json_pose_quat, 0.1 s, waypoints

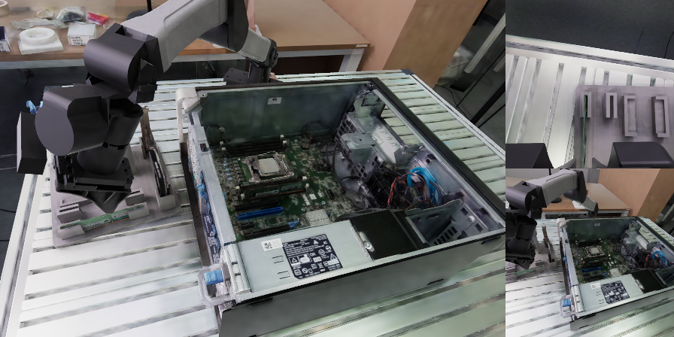R 553 -106 63, 34 -34 -88, -72 -69 -1, 18. Camera 799 167 512, -68 -12 -72, -29 95 12
{"arm": {"position": [0.553, -0.106, 0.063], "rotation": [0.090, 0.891, -0.381, 0.229], "gripper": 0.018}}

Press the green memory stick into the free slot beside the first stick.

{"arm": {"position": [0.560, -0.111, 0.064], "rotation": [0.094, 0.881, -0.391, 0.249]}}
